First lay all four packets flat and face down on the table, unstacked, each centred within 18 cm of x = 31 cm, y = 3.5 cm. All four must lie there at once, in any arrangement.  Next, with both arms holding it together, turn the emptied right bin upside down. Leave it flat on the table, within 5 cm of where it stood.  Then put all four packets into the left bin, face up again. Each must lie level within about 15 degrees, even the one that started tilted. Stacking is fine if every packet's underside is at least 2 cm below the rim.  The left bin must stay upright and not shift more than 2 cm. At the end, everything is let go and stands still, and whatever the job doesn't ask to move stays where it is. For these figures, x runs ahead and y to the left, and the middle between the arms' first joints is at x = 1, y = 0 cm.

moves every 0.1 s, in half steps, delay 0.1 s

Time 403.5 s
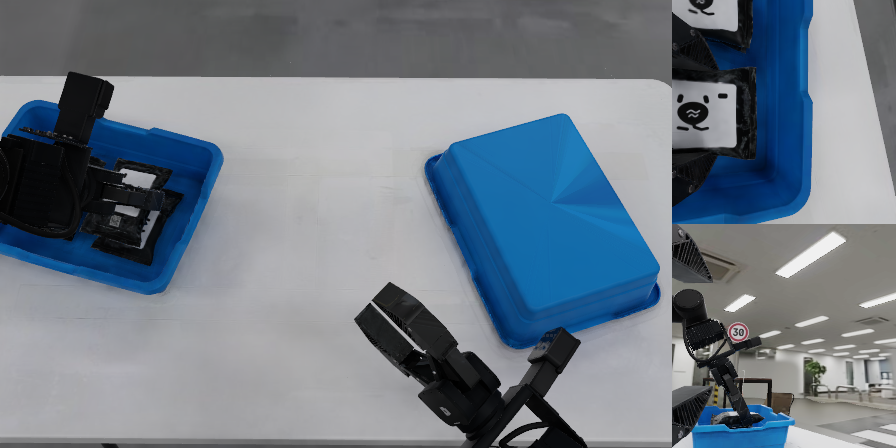C563 R506658307428479566484598513090e593641195 L429698357512588545596500474069e393619258

L500522498
L501522496
L501520496
L500518498
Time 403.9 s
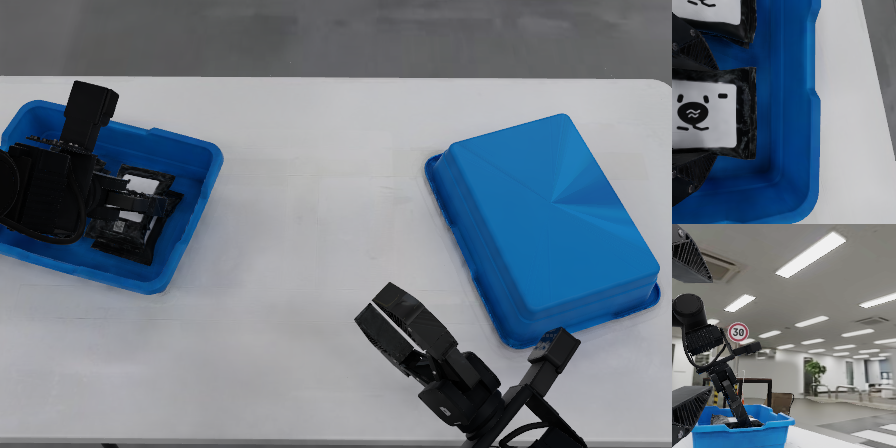C563 R506658307428479566484598513090e593641195 L428702357512588545596500474069e394620258

L500518498
L501518496
L501512496
L501506496
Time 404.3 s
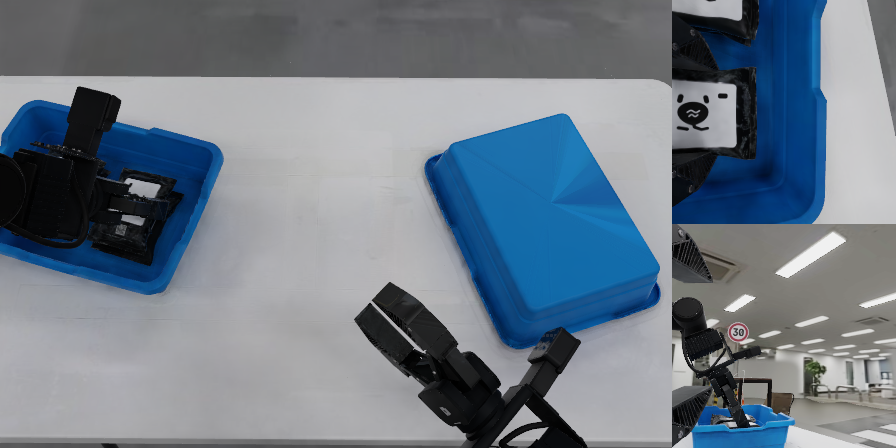C563 R506658307428479566484598513090e593641195 L428704357512588545596500474069e395620258

hold
hold
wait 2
L500502498500500500524
L500502500500500500524
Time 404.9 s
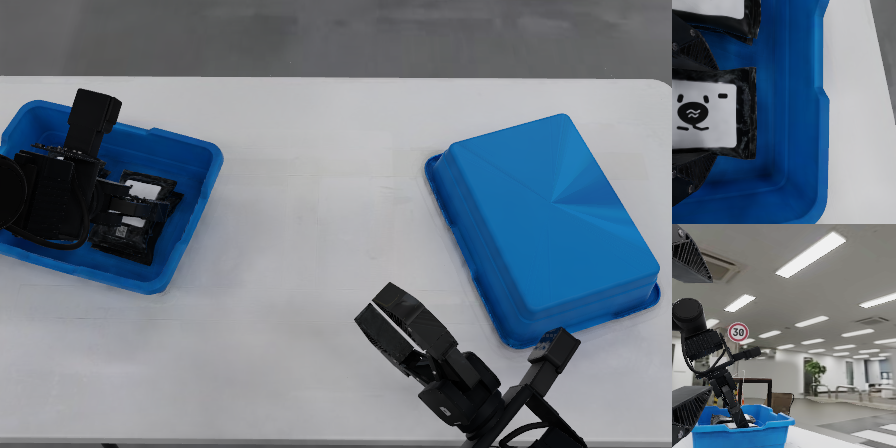C563 R506658307428479566484598513090e593641195 L428704357512588545596500474070e395621258

L500500500500500500521
L500500500502500500509
hold
hold
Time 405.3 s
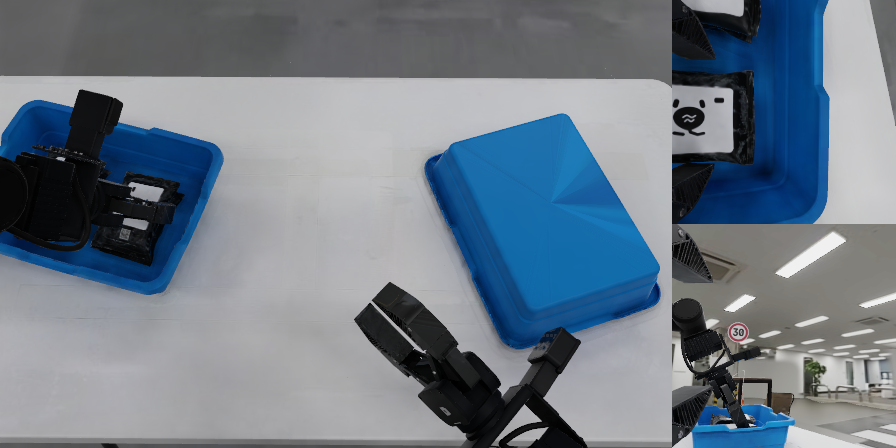C563 R506658307428479566484598513090e593641195 L429705356513588545596500473092e395621258

L496498501
hold
hold
hold
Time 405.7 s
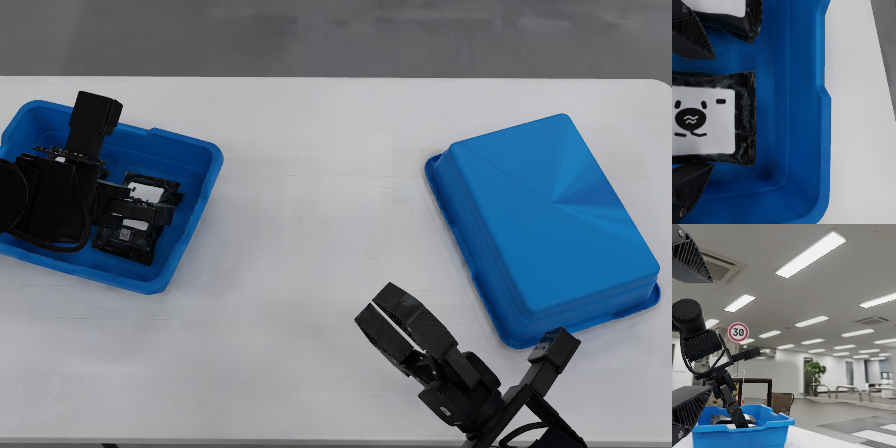C563 R506658307428479566484598513090e593641195 L429705356512588546596501473092e394620257

L496468491
L491436482
L473428481
L462436476
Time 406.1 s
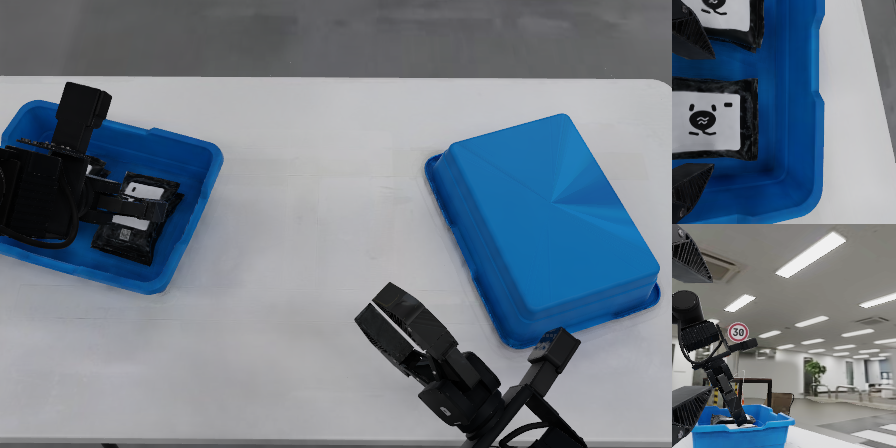C563 R506658307428479566484598513090e593641195 L427695354512588546596500473092e389618255

L445448469
L441450468
L437454466
L439454468
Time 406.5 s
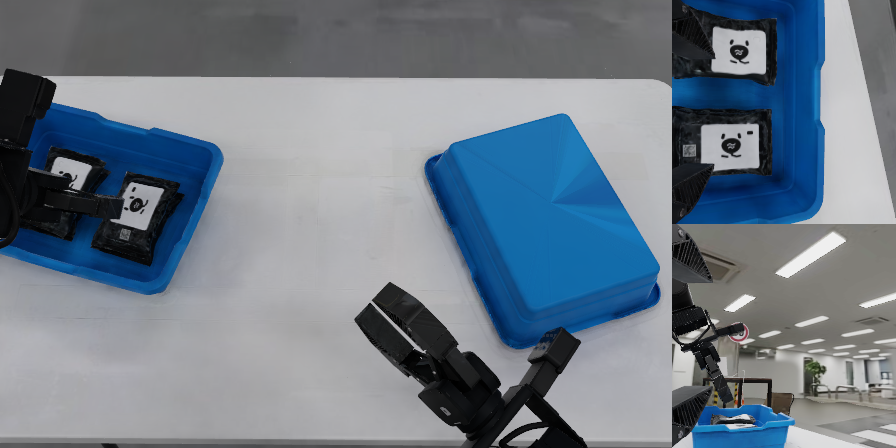C563 R506658307428479566484598513090e593641195 L415684347512588546596500474092e381612249

L463474481
L489492492
L507504495
L502502498
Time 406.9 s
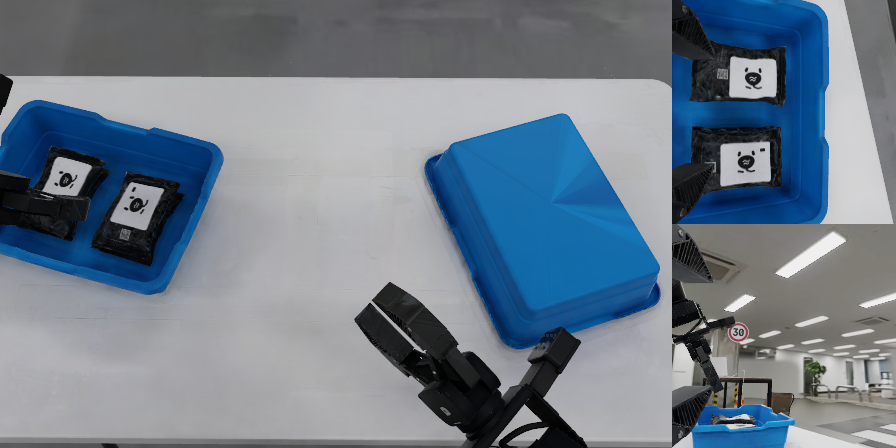C563 R506658307428479566484598513090e593641195 L410681345512588546596501474092e377608245

hold
hold
hold
hold
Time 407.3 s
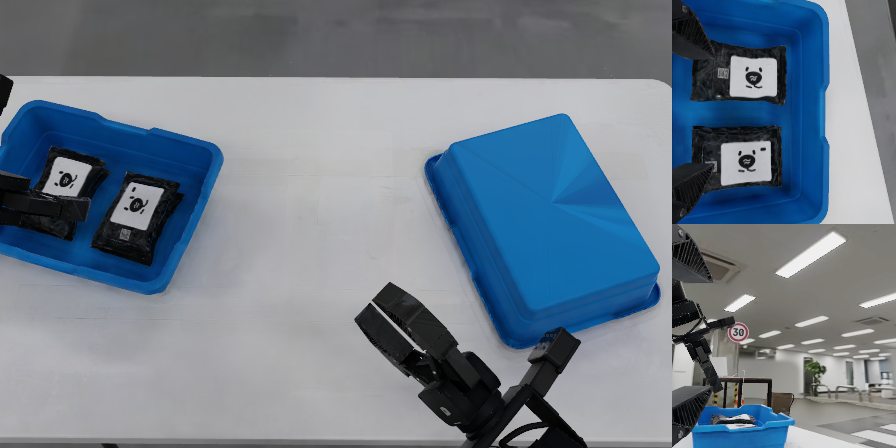C563 R506658307428479566484598513090e593641195 L410681345512588546596501474092e377608245

hold
hold
hold
hold
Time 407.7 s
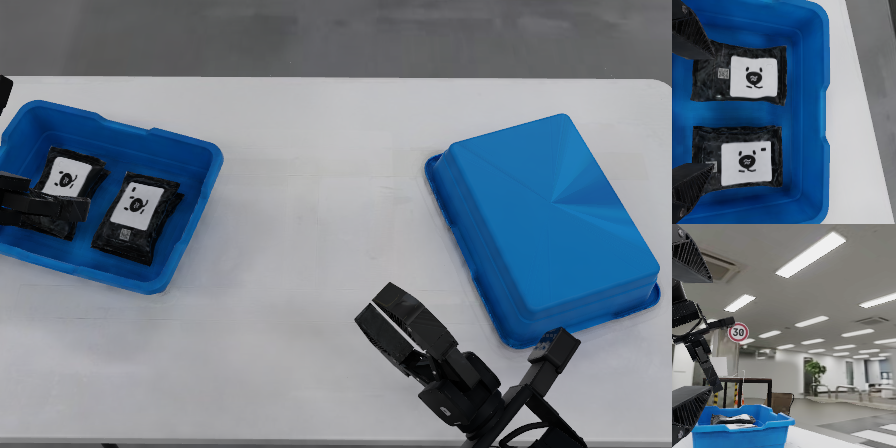C563 R506658307428479566484598513090e593641195 L410681345512588546596501474092e377608245

hold
hold
hold
hold
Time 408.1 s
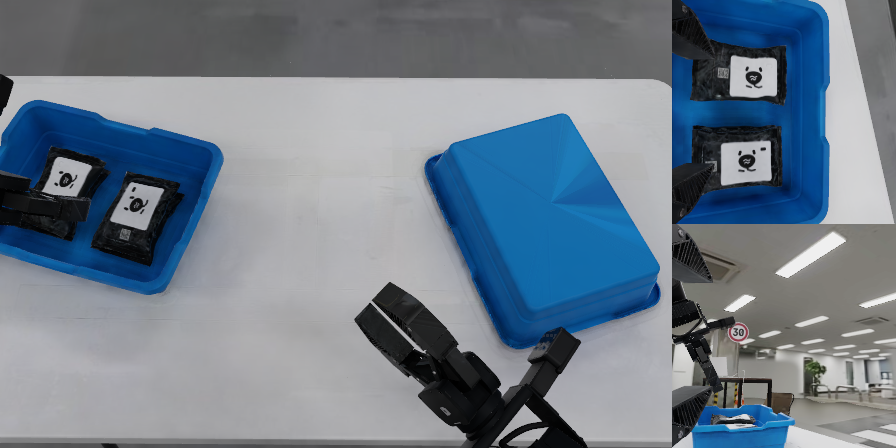C563 R506658307428479566484598513090e593641195 L410681345512588546596501474092e377608245

done
